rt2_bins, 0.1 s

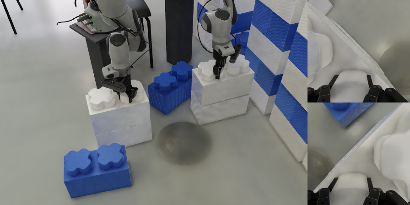R 275 -443 321, -2 0 -100, -95 -32 2, 55. L 499 25 326, 4 4 -100, 31 -95 -3, 55. Camera 1220 -1088 1367, -54 48 -69, 69 72 -5

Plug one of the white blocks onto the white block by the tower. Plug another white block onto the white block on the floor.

0 128 128 128 128 128 128 210 128 128 128 128 128 128 212
